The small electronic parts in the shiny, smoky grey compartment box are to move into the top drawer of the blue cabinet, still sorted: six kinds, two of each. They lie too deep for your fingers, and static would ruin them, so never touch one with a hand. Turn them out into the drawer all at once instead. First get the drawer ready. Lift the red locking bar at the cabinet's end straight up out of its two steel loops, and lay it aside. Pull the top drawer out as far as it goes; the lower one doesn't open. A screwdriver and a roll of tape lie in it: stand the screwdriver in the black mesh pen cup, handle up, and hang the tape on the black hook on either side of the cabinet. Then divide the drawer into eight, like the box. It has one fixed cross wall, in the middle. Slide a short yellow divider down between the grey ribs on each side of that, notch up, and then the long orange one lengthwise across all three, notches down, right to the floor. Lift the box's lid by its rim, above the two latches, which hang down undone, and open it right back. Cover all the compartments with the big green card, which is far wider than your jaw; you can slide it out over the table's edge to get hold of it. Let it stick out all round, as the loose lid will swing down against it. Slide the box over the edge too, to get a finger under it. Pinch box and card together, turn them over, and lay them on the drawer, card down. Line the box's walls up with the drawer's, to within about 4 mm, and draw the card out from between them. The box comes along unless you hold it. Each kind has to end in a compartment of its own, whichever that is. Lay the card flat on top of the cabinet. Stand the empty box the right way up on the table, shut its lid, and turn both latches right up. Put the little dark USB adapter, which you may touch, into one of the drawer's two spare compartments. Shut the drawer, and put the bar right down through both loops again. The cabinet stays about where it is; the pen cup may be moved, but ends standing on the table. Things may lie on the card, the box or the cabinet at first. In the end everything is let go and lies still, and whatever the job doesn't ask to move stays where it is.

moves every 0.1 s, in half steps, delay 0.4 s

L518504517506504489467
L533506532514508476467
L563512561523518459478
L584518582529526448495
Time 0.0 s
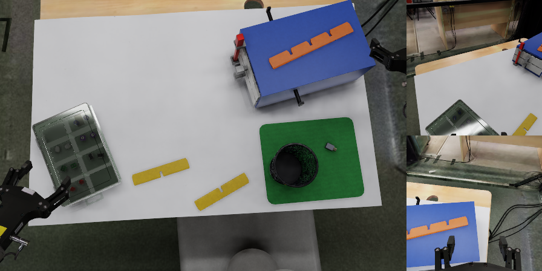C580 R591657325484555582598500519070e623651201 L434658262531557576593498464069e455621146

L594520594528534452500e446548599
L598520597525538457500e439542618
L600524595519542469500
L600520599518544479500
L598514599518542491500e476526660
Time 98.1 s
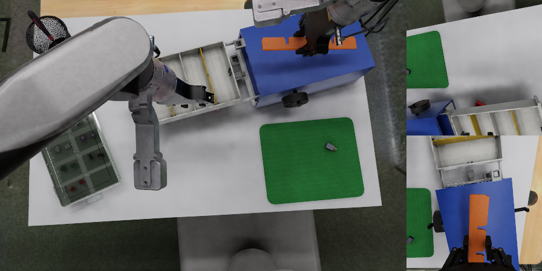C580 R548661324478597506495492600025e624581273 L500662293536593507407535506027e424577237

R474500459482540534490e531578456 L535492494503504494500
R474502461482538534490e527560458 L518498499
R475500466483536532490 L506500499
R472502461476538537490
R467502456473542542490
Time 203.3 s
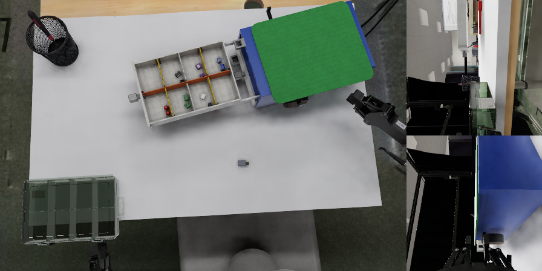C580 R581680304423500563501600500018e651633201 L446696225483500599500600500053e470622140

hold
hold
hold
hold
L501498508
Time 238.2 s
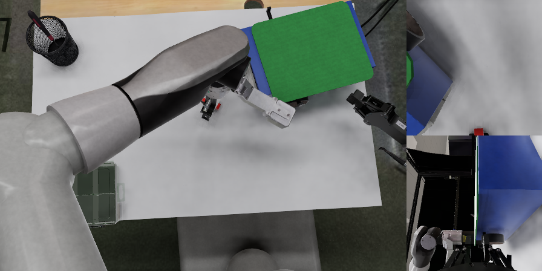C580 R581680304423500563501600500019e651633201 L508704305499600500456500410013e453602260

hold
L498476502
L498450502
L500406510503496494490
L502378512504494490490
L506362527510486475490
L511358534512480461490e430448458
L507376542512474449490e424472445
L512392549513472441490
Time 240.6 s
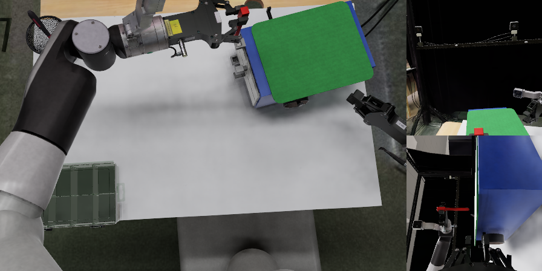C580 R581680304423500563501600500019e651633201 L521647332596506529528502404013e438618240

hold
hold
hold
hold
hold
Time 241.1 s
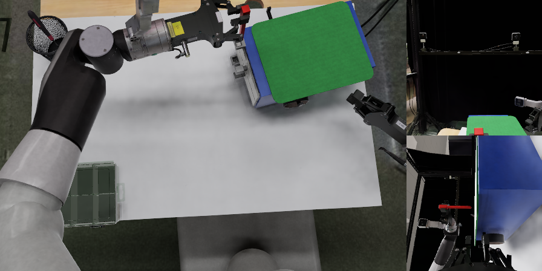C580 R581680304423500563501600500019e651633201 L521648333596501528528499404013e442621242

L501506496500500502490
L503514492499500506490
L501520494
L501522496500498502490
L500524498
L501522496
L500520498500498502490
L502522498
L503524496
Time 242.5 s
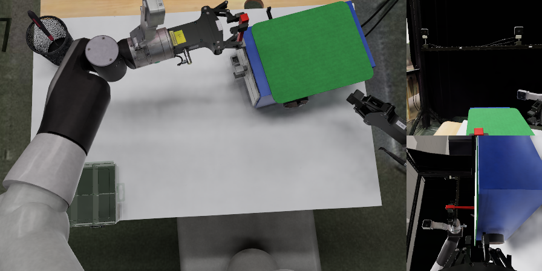C580 R581680304423500563501600500019e651633201 L522656333595504531531500405013e444623241

L500524498
L502522498
L503524496500498502490
L501522496
L501522496498498500490
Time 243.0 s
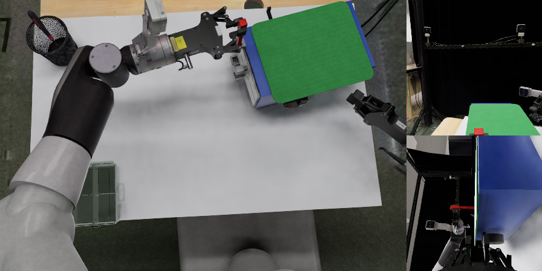C580 R581680304423500563501600500019e651633201 L521661333594504533533500405013e446625241

L500522498
L500524498
L502520498500498500490
L502522498
L501524496
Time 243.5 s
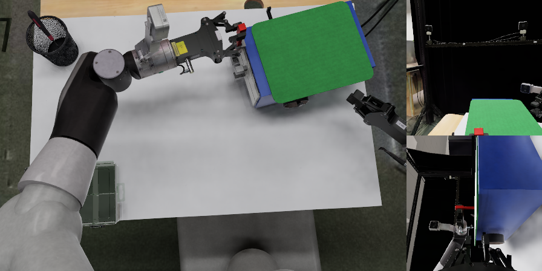C580 R581680304423500563501600500019e651633201 L521666333594504534534500406013e448627241

L500522498498498502490
L500520498
L501522496
L501524496500498500490
L500522498
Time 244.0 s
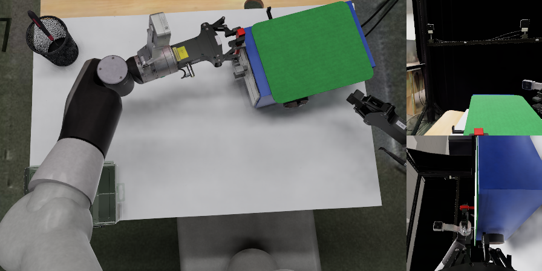C580 R581680304423500563501600500019e651633201 L521670333593504536536500407013e451629242

L501514496
L501506496
L501504496
L501504496
L501504496
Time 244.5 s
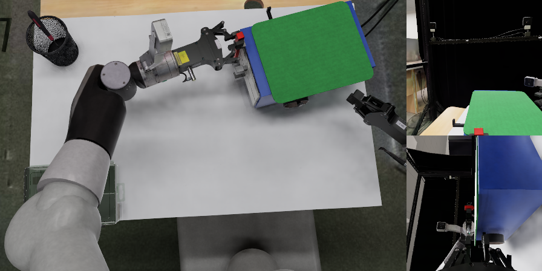C580 R581680304423500563501600500019e651633201 L522674333593504537537500407013e453630242

L500504498
L500504498
L500504498
L500502498
hold
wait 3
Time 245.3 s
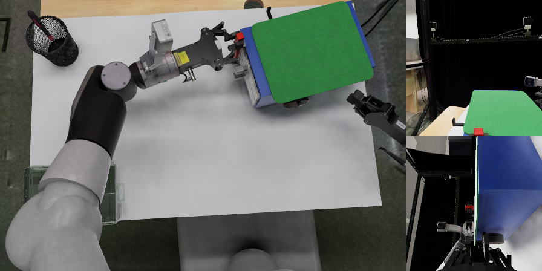C580 R581680304423500563501600500019e651633201 L521674333593503537537500407013e453630242

hold
L500506498
L500510498
L500512498
L500500500
L500500500
L500500502
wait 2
L500498502500498500521
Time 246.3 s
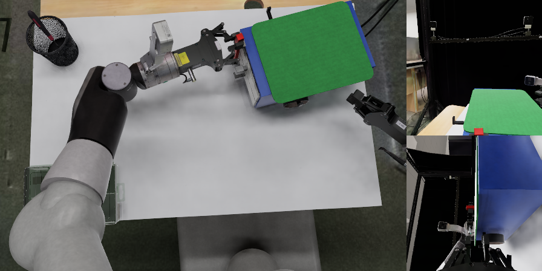C580 R581680304423500563501600500019e651633201 L521675333593504537537500407013e454630243

L500498502500498500521
L500500502500500500517
hold
L499498504
L499496504
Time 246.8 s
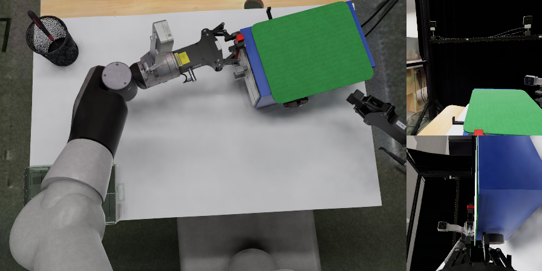C580 R581680304423500563501600500019e651633201 L522675333593504537537500407030e454630243

L499496504
L500498502
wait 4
L479488493
L458478483
L426458472
L409440463
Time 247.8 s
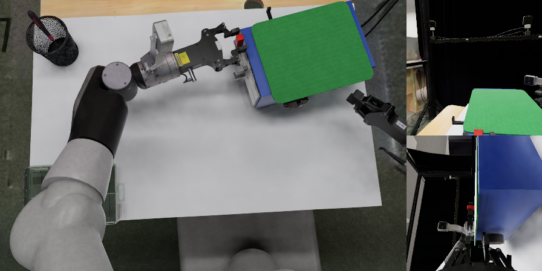C580 R581680304423500563501600500019e651633201 L522675333593504537537500407033e452629241

L408438467
L422444469
L445458479
L462472486
L483486491
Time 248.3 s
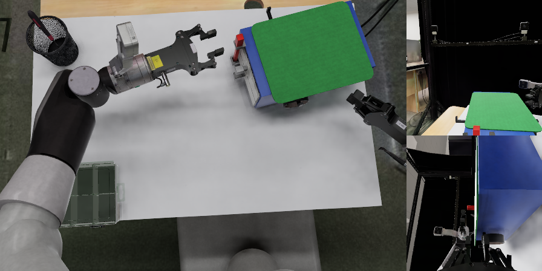C580 R581680304423500563501600500019e651633201 L507665327593504537537500407033e440625234

L494496497
hold
hold
hold
hold
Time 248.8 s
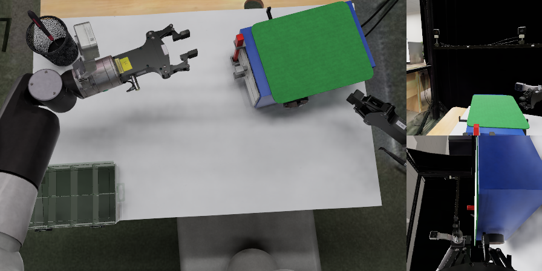C580 R581680304423500563501600500019e651633201 L496657322593504537537500407033e430620228

hold
hold
hold
hold
hold
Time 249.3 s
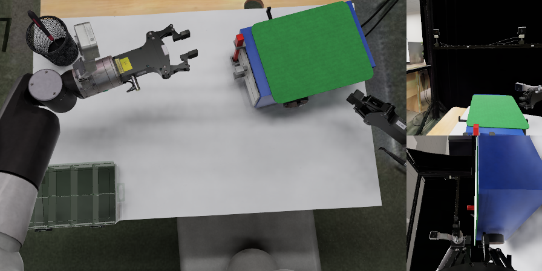C580 R581680304423500563501600500019e651633201 L496657322593504537537500407033e430620228

hold
hold
hold
hold
hold
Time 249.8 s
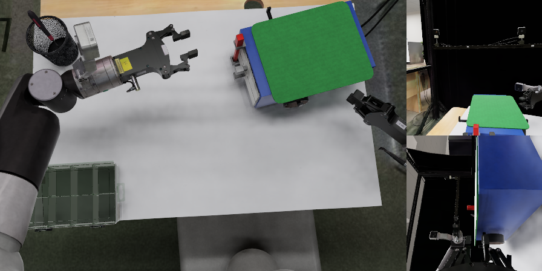C580 R581680304423500563501600500019e651633201 L496657322593504537537500407033e430620228

done
